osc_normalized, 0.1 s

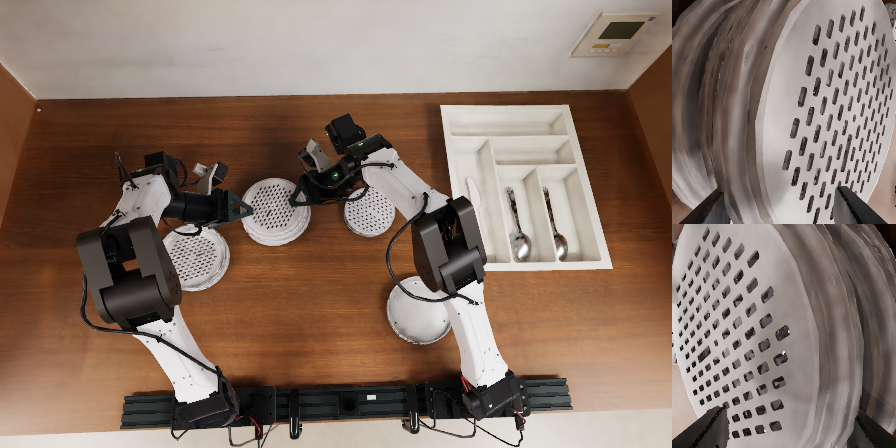R 419 94 73, -15 72 -67, 35 -60 -72, 47. L 395 223 72, 13 -74 -66, -11 -67 73, 42. Camera 35 45 931, 36 -3 -93, -3 -100 2

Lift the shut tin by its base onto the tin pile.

[0.035, -0.050, -0.031, -0.033, -0.016, -0.030, 0.01, -0.004, 0.045, -0.022, 0.047, 0.009, 0.011, 0.11]
